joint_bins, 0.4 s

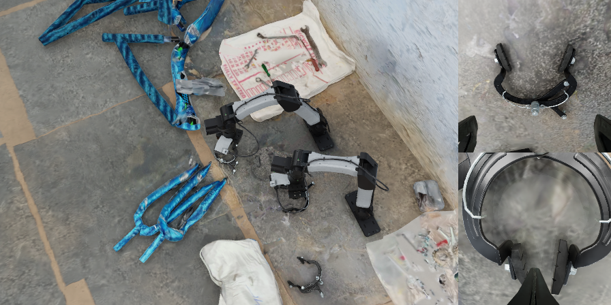R joints -11 123 98 -67 0 -56, 395 -288 45, -4 0 -100, 71 -70 -3, 0. L joints -35 98 86 -78 0 -18, 253 38 138, -1 0 -100, -28 -96 0, 97. Camera 829 764 2269, -17 -41 -90, -93 38 0

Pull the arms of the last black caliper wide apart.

128 131 116 144 128 128 0 128 128 128 128 128 128 255
